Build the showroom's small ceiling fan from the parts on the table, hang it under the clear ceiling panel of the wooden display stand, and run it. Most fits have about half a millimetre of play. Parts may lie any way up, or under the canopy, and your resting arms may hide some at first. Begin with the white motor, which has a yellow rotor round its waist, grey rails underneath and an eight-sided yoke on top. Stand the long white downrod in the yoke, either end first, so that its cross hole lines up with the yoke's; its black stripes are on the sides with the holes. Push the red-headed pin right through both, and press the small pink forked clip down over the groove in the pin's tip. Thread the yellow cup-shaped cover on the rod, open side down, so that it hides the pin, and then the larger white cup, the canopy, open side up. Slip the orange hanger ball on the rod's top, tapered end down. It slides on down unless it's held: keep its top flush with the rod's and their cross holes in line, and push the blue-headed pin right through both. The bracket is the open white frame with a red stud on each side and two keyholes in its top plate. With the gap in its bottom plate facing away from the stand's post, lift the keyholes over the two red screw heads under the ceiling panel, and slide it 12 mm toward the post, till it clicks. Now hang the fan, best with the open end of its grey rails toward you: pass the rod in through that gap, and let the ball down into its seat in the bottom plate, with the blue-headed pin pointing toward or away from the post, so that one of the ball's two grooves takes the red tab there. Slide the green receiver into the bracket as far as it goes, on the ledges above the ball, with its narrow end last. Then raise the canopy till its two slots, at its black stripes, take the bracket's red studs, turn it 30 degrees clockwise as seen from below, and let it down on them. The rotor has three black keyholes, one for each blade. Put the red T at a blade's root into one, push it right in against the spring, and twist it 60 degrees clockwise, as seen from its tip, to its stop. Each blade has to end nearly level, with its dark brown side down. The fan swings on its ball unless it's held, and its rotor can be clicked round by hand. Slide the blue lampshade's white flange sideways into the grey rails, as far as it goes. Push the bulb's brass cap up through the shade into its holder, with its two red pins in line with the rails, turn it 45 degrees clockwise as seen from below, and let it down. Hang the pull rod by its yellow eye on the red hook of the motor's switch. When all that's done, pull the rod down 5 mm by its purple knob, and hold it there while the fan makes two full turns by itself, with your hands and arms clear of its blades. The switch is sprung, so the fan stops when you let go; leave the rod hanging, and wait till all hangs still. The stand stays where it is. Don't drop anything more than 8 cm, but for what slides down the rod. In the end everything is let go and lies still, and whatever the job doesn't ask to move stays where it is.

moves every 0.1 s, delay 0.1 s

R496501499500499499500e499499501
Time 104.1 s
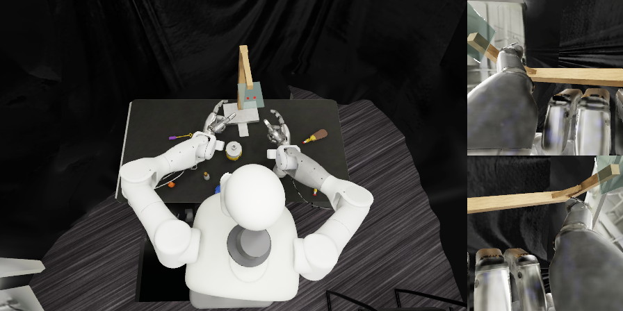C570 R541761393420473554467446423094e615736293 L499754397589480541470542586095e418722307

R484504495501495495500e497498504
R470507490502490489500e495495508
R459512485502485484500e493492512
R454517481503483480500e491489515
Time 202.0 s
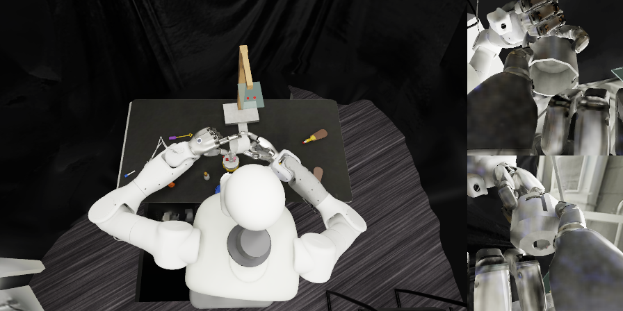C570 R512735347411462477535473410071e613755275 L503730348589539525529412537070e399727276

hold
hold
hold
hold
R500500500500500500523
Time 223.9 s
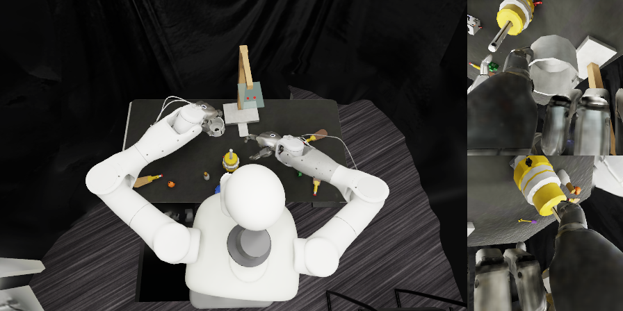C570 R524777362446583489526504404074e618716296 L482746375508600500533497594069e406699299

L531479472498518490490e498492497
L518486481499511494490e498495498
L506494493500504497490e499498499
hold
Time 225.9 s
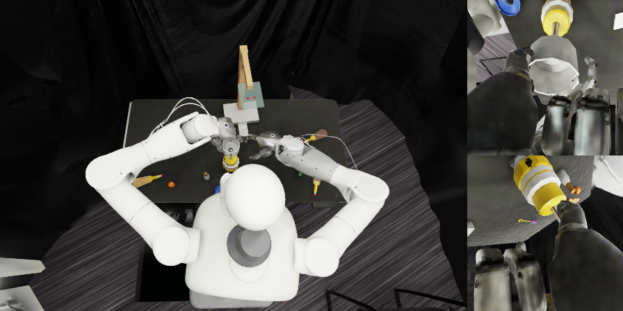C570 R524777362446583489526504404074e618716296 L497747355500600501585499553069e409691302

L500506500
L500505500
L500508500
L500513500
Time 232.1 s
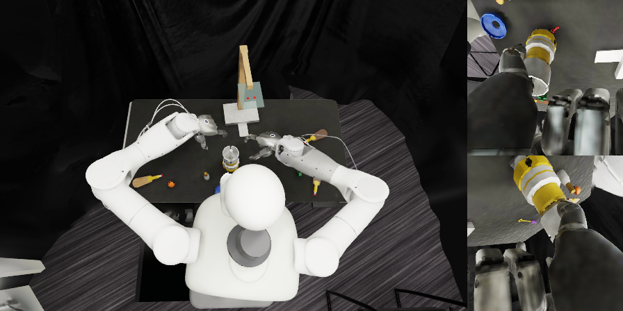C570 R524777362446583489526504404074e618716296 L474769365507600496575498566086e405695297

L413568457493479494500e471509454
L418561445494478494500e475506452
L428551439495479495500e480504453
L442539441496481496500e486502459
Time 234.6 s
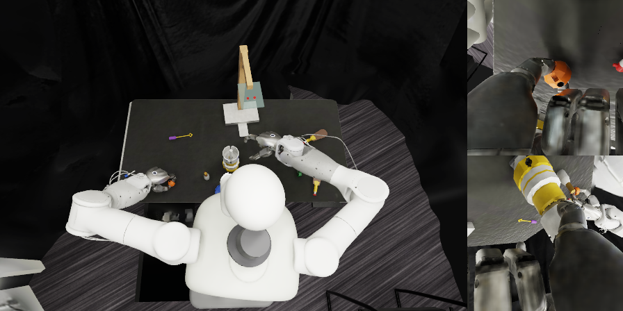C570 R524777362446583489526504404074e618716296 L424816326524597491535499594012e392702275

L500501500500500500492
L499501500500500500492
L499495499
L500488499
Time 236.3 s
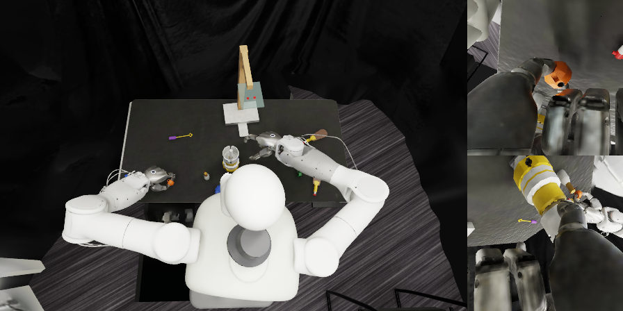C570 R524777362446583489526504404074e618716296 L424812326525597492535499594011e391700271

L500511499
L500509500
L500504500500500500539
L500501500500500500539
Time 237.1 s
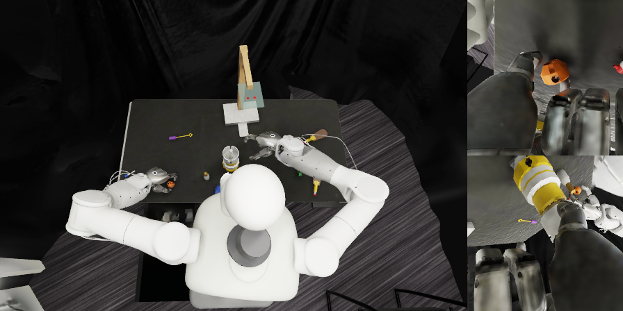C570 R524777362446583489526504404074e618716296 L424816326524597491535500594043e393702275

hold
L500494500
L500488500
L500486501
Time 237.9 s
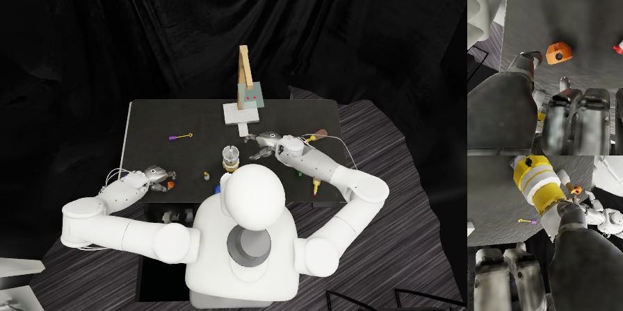C570 R524777362446583489526504404074e618716296 L424808326524597491535500594043e391699267

hold
hold
hold
L500499498504501498500
L500498495507502497500
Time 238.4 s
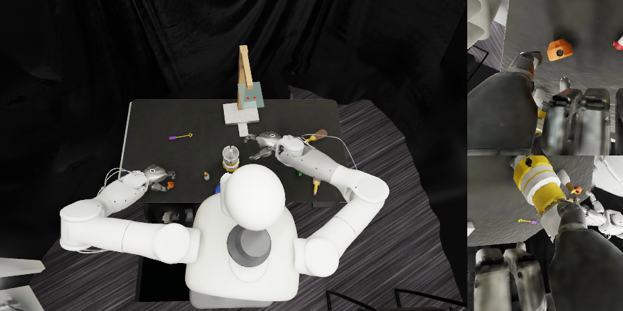C570 R524777362446583489526504404074e618716296 L424807326524597492535498594043e390699265

L499497492509504496500
L499495492511505496500
L498497492509503497500
L498496492511504495500
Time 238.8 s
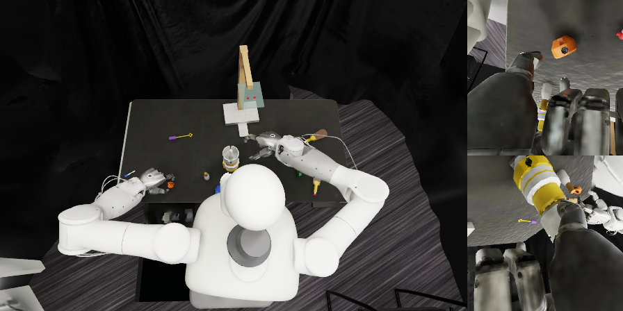C570 R524777362446583489526504404074e618716296 L424805323529595505540483590043e390699263

L498495490514505494500
L499499491513505495500
L499503495511504496500
L500503497506503497500
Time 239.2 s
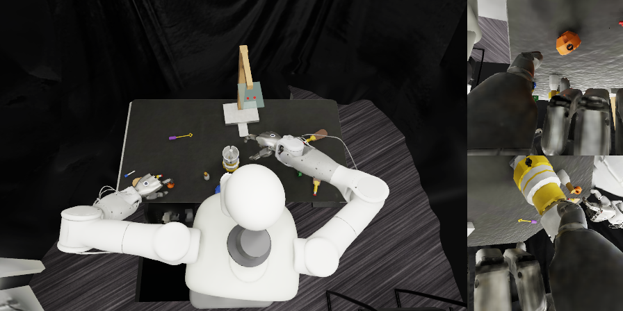C570 R524777362446583489526504404074e618716296 L423804320537590521544463582043e390700263

L499505497
L499506498
L500507497
L500506498
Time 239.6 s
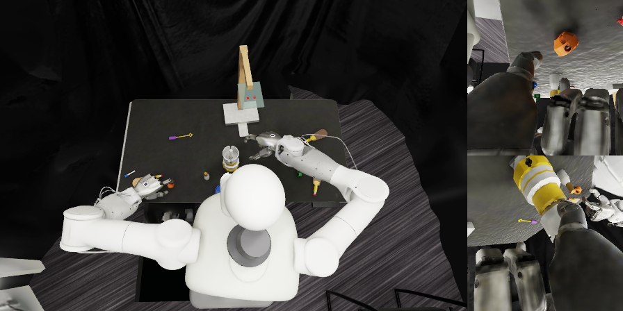C570 R524777362446583489526504404074e618716296 L423805320538589523545460580043e390702264

L500506498
L500505499
L500505500
L500505500
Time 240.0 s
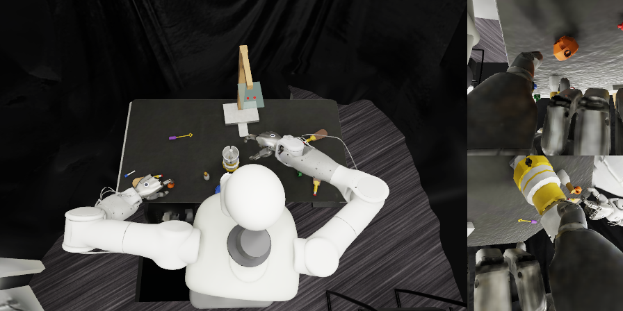C570 R524777362446583489526504404074e618716296 L423807321539589524545459579043e390704263

L500504500
L500504501
L501502501
hold
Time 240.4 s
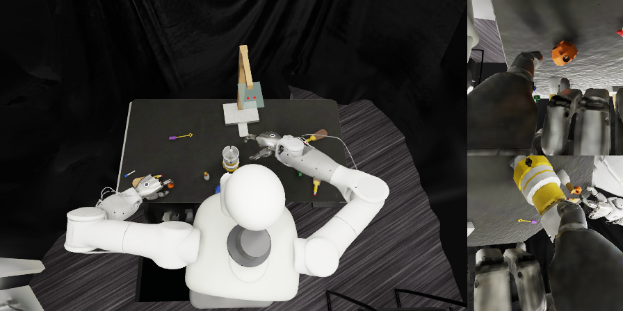C570 R524777362446583489526504404074e618716296 L423809321539589524545459579043e390707264

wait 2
L500506503
L500511507
L502511507500501500500
L501509506
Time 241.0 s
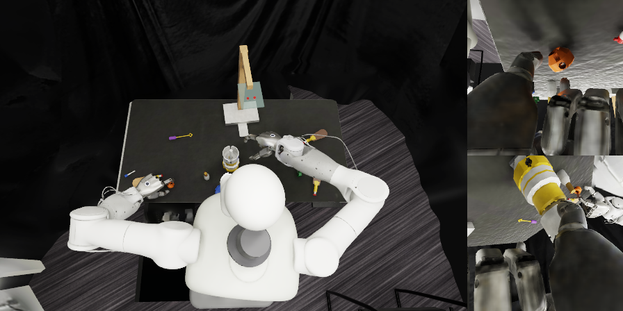C570 R524777362446583489526504404074e618716296 L423812323539589523545459579043e391709265

L501509505
L501507503500500500491
L501505501500500500491
L500505501500500500489
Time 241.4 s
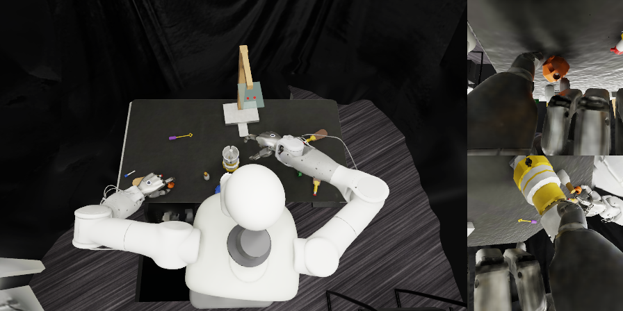C570 R524777362446583489526504404074e618716296 L423815325539589523546459579039e391713266

L500504501500500500493
L500500500500500500500
L500500500
L500498500
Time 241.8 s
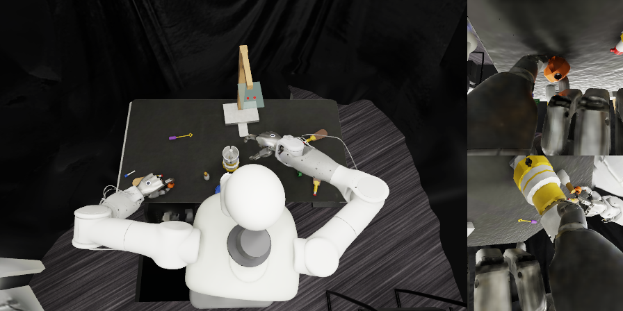C570 R524777362446583489526504404074e618716296 L423815324539589523546459579029e391713266

L501495498
L498498500e499497499
hold
hold
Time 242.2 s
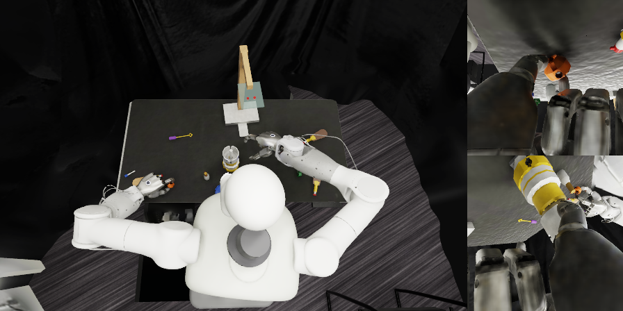C570 R524777362446583489526504404074e618716296 L423814324539589523546459579029e391712266

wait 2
L500494499
L500488498500499500500
L499486499
L499488499
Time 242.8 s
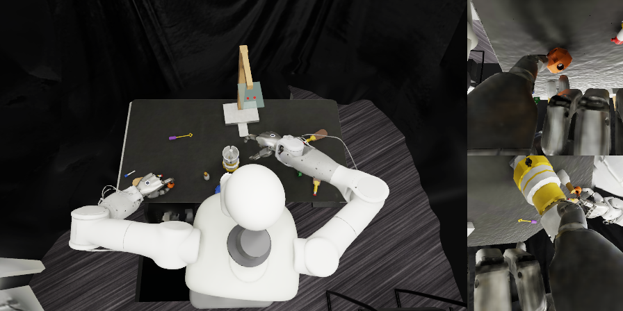C570 R524777362446583489526504404074e618716296 L423811323539589523546459579029e391709265

L499494498500500501519
L500499497500499501519
L500499496500499500509
L500499495
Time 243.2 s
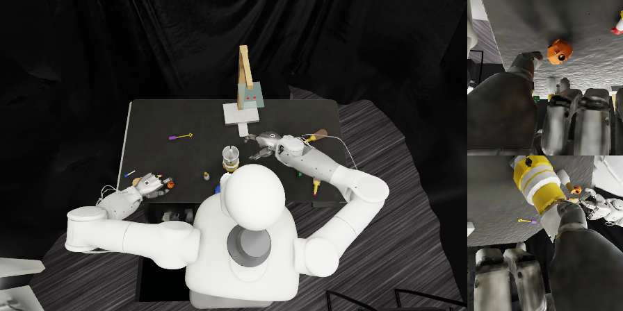C570 R524777362446583489526504404074e618716296 L423808323538589524546459579043e390706264

L500500496
L500500497
hold
hold
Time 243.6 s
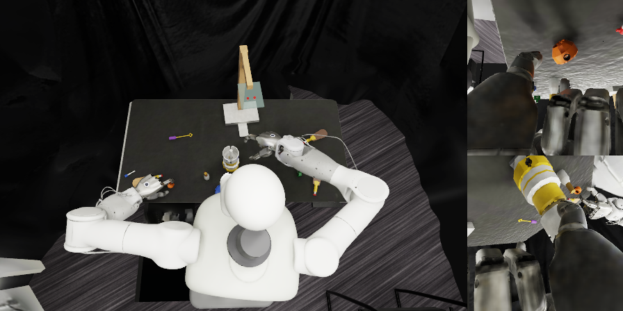C570 R524777362446583489526504404074e618716296 L423808321539589524545459579044e390706264

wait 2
L500505503
L501510507
L502512507
L501507504
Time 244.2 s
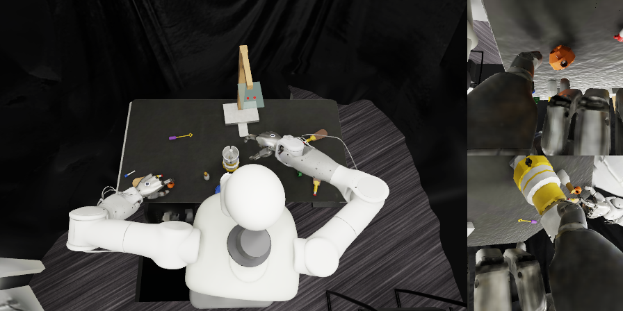C570 R524777362446583489526504404074e618716296 L423811323538589524545460579044e391708265

L502506504
L501508505
L501505503
L501503502500501500491
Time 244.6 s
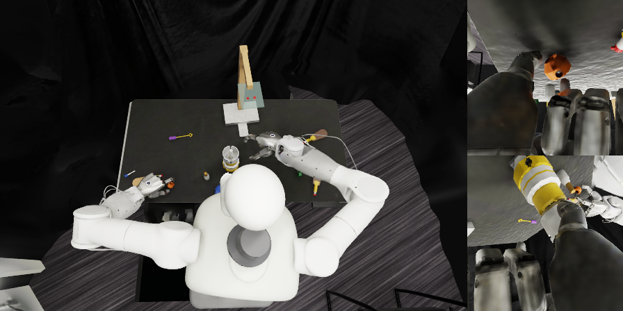C570 R524777362446583489526504404074e618716296 L423814324538589524545460579044e391712266

L500504502500501500491
L501504501500500499488
L501504501500500500492
L501502501500500500471
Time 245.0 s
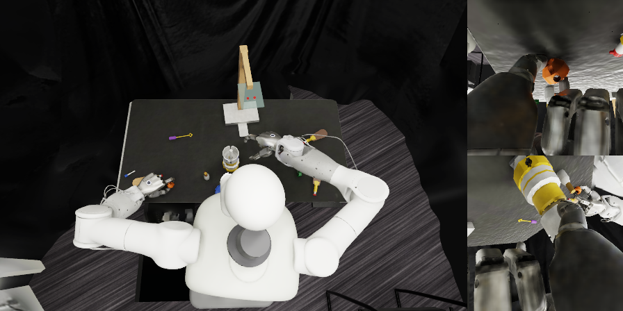C570 R524777362446583489526504404074e618716296 L423816325539589523546459579030e392714266

L500501501499499500474
L500501500499500500488
L500500500500500500488
L500500501500500500488
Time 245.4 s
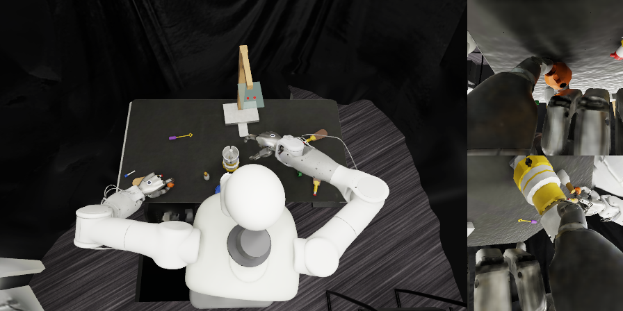C570 R524777362446583489526504404074e618716296 L423816325539589523546460579016e392714267

L501494500
L500488500
L498486501
L499486501
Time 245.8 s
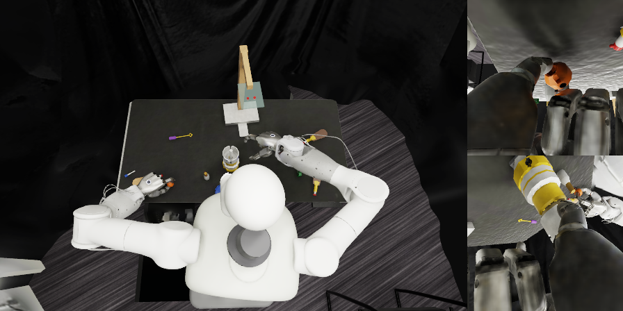C570 R524777362446583489526504404074e618716296 L423813325539589523546460579016e391711266

L499486500
L499487500
L499493501
hold
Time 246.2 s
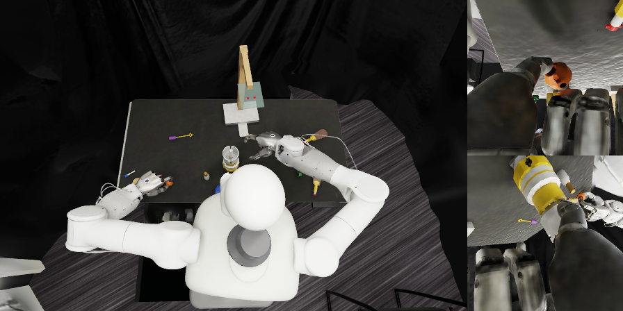C570 R524777362446583489526504404074e618716296 L423808325539589523546460579016e390707264

hold
hold
L500506500
L500512500
L501514499
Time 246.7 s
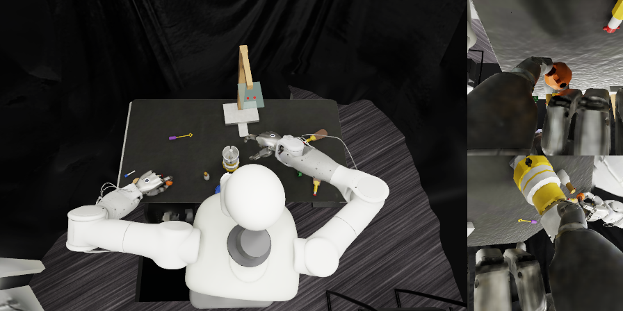C570 R524777362446583489526504404074e618716296 L423809325539589523546460579016e390708265

L501513500
L501512500
L500511499
L500509499
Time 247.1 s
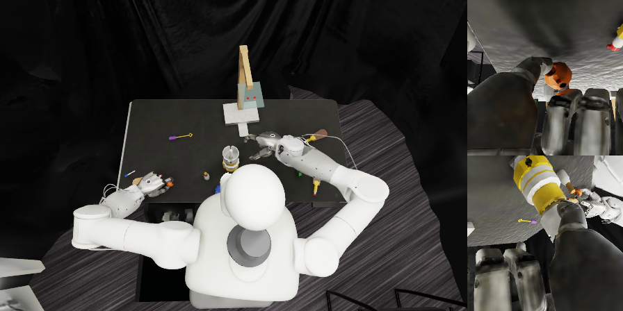C570 R524777362446583489526504404074e618716296 L423814325539589523546460579016e391712266

L501504500500500500534
L501501500500500500534
L500501500500500500523
L500503495
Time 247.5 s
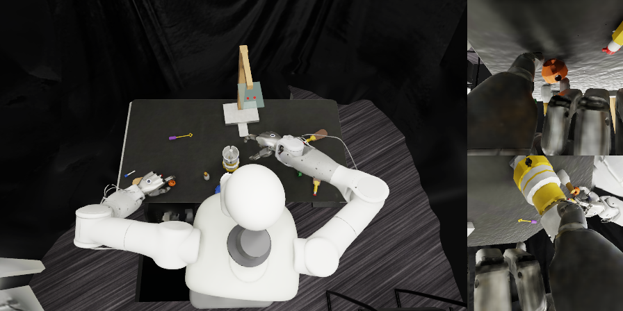C570 R524777362446583489526504404074e618716296 L423815327539589525545458579041e392714267

L501503495
L501504495
L500504495
L501498492
L501493489
L499490492
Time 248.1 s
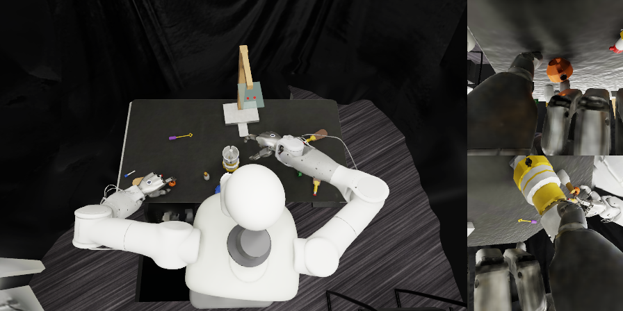C570 R524777362446583489526504404074e618716296 L424814325539589523546459579043e391712266

L499488494
L499488494
L498489494
L499495496
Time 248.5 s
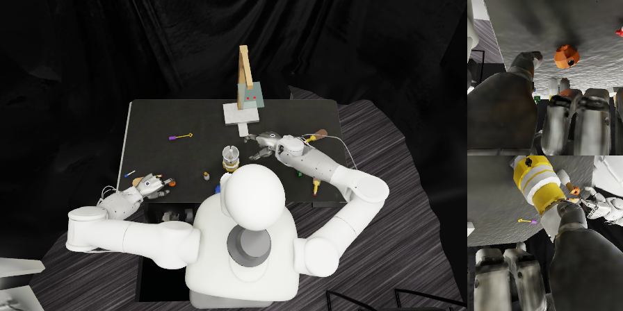C570 R524777362446583489526504404074e618716296 L424809322539589523546460579044e390707264

hold
hold
hold
L500500500501501500500e500501500
L502501501502503502500e500501499
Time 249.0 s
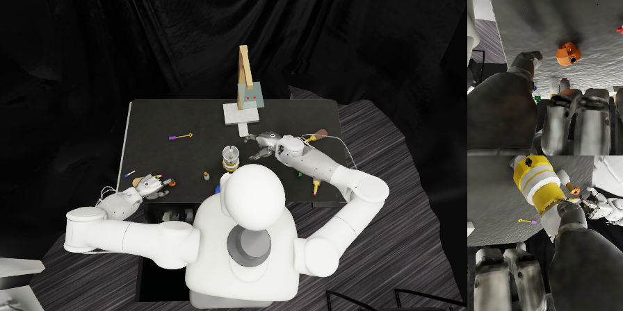C570 R524777362446583489526504404074e618716296 L423808321539589523546460579044e390706263

L504501501503505504500e500502498
L504501501504507505500e500502496
L503502502505507506500e500503495
L502502502505507507500e500503495
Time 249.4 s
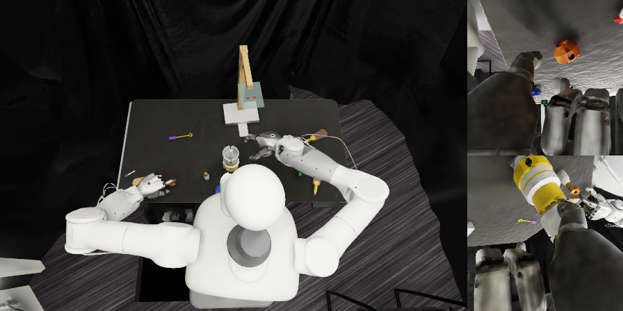C570 R524777362446583489526504404075e618716296 L425808322535590525555459572044e390706262

L500501502505507507500e499502495
L499501502504505505500e500501496
L499501501502502503500e500501498
Le500500499
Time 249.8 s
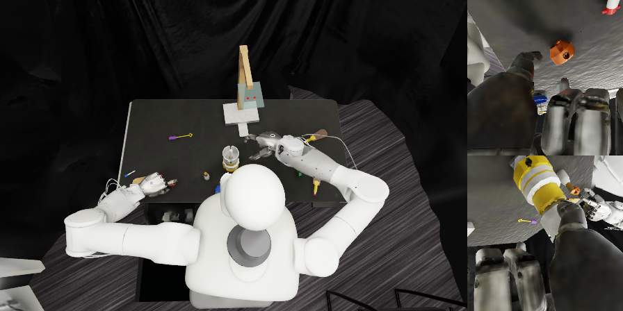C570 R524777362446583489526504404075e618716296 L425809323529592528565460565044e390707261

hold
hold
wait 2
L500505503
L500510507
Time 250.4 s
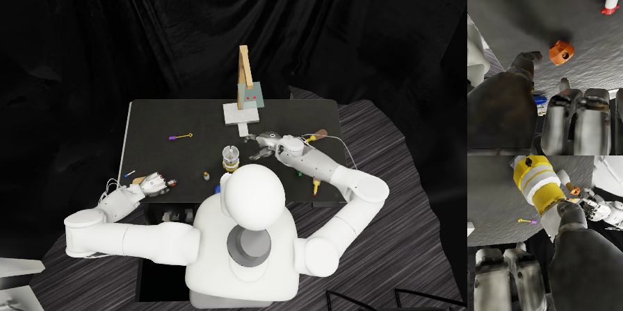C570 R524777362446583489526504404075e618716296 L425809324528592528565460564044e390708261

L501510508
L501508506
L501508504
L501507503500500500491
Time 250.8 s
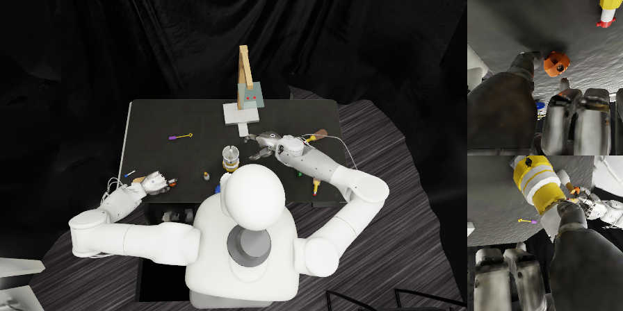C570 R524777362446583489526504404075e618716296 L425813326528592528565460564044e391713261

L501505502500500500491
L500505501500500500488
L500504501500501500492
L501502501500501500472
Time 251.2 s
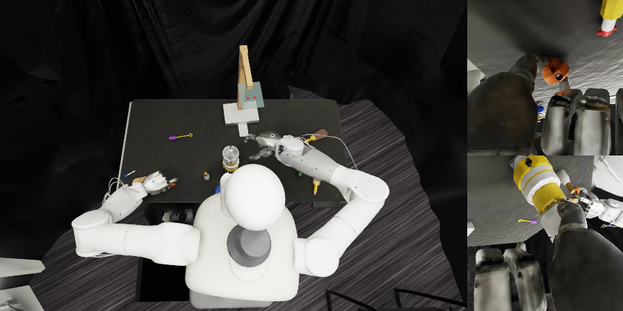C570 R524777362446583489526504404075e618716296 L425816327528592528565460564029e391716261

L500501501500500500474
L500500500500500500493
L500500500500500500493
L500500500500500500493
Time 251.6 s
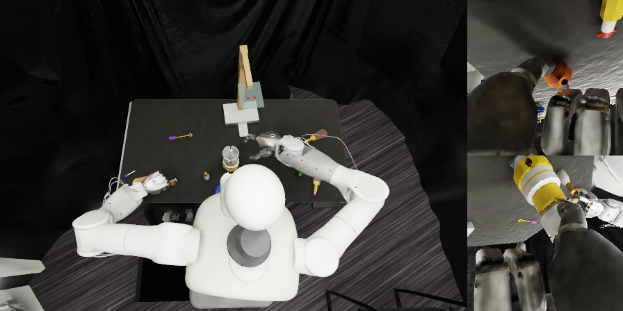C570 R524777362446583489526504404075e618716296 L425816327528592528566460564011e391716261

L500494500
L500488500
L499486500
L499486500
L499486500
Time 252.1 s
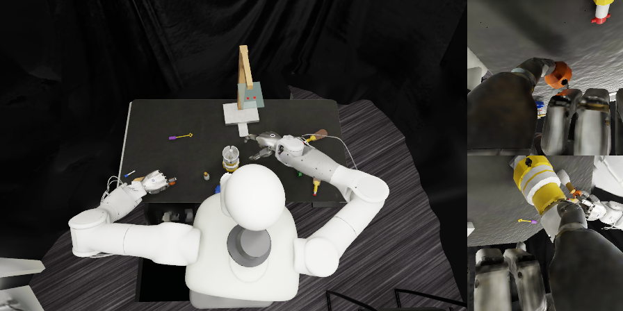C570 R524777362446583489526504404075e618716296 L425811327528592528566460564011e391712261

L499487500
L499494501
hold
hold
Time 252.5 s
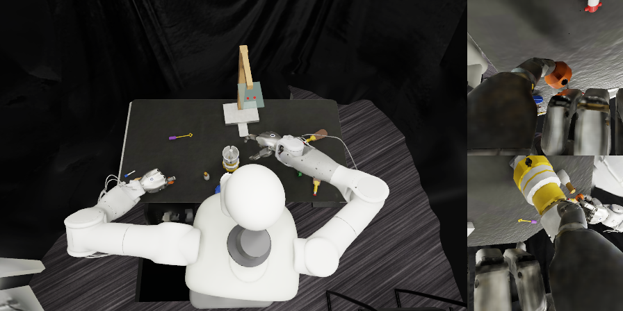C570 R524777362446583489526504404075e618716296 L425807327528592528566460564011e390708261

hold
L500506500
L500512500
L501513499
L501512499
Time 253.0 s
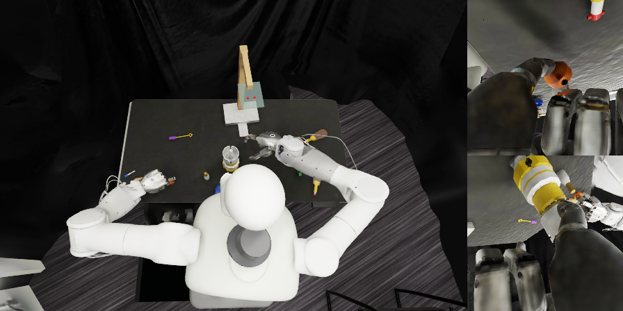C570 R524777362446583489526504404075e618716296 L424811327528592528566461564011e390711261

L501511500
L501510500
L501509500
L501505500500500499539
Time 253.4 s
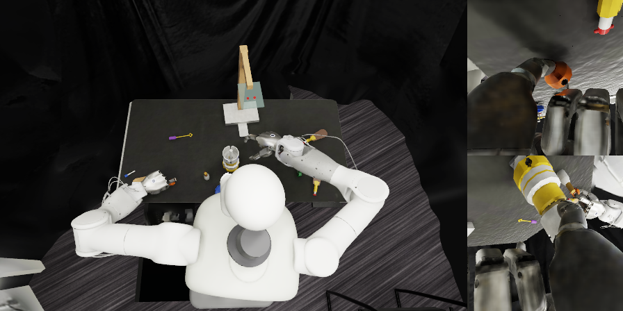C570 R524777362446583489526504404075e618716296 L425815327528592528566461564011e391715261

L501501500500500499539
L500499500500500500525
L499503496
L499504495
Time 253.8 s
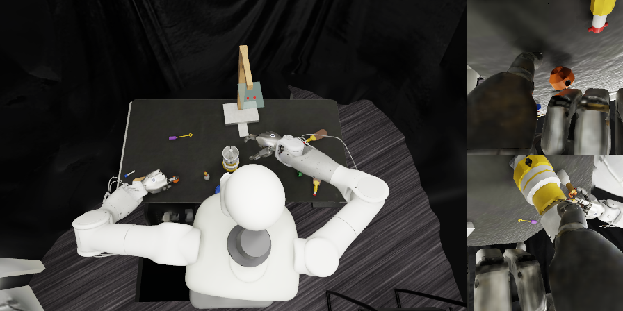C570 R524777362446583489526504404075e618716296 L425814329529591530564458564043e391716261

L499504496
L499504496
L499498493
L499493490
L499490492
L499488494
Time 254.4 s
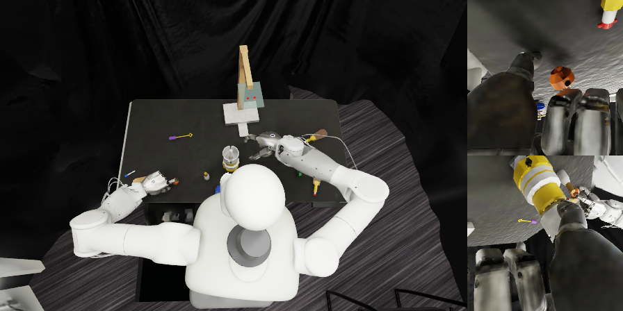C570 R524777362446583489526504404075e618716296 L425813326528592528565460564044e391713261

L499488493
L499489494
L499494497
hold
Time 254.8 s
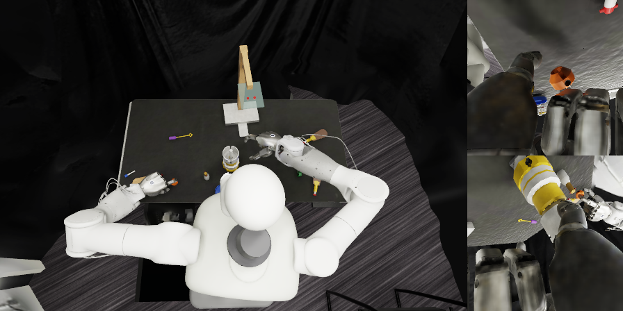C570 R524777362446583489526504404075e618716296 L425808324528592528565460564044e390707261

hold
hold
L500500500500500500464
L500500500500500500464
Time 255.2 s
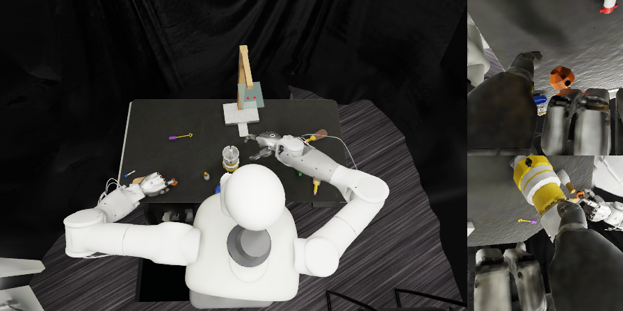C570 R524777362446583489526504404075e618716296 L425808324528592528565460564033e390707261

L500500500500500500490
hold
hold
hold
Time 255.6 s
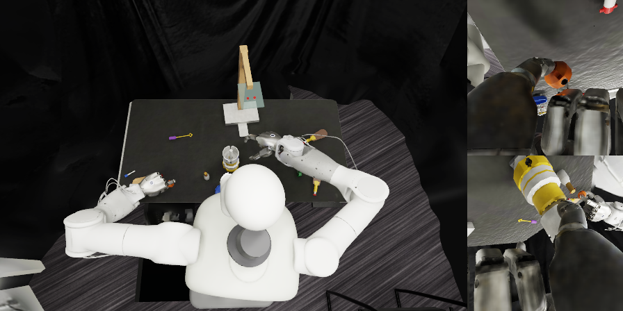C570 R524777362446583489526504404075e618716296 L425808324528592528565460564011e390708261

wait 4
L509496509502499497500e501504501
L534485534506497490500e502517503
L563465563511496481500e506532509
L585442578514498474500e512541517
L597419580514501470500e518543527
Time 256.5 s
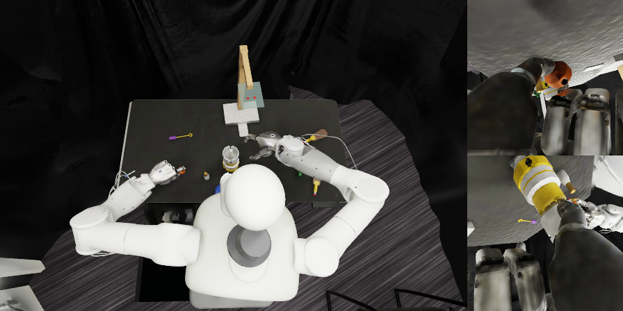C570 R524777362446583489526504404075e618716296 L444797343544580541552440561011e392716264

L598401570514504469500e523539535
L587396551513507472500e525530537
L567410530509508478500e523519532
L540443514505506487500e515510521
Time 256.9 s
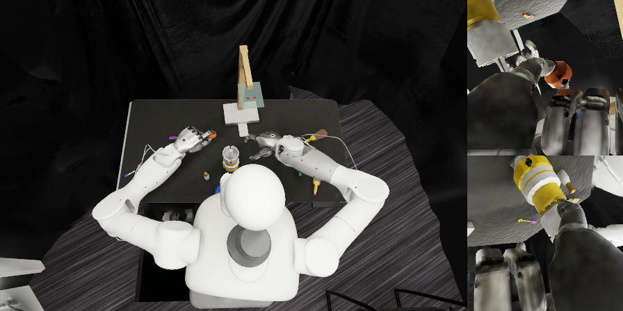C570 R524777362446583489526504404075e618716296 L481756371575545549524413543011e400731277

L515479504502503495500e506504508
L503497500
hold
hold
